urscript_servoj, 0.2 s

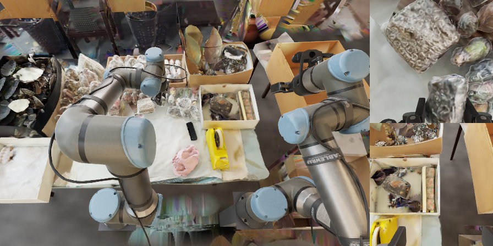R joints -72 -54 -112 -79 82 14, 371 -366 407, 46 -1 -89, 2 -100 2, 88. L joints -94 -104 -105 -63 89 -67, 530 128 117, -1 0 -100, 89 -45 -1, 47. Camera -108 22 1032, 48 -2 -88, -1 -100 1
servoj([-1.2635, -0.9453, -1.9541, -1.3777, 1.4394, 0.2480]) # right
rq_move(0) # right
servoj([-1.6438, -1.8143, -1.8289, -1.0955, 1.5543, -1.1773]) # left
rq_move(119) # left

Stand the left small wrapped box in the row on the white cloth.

servoj([-1.6438, -1.7994, -1.8135, -1.1240, 1.5544, -1.1771]) # left
rq_move(238) # left
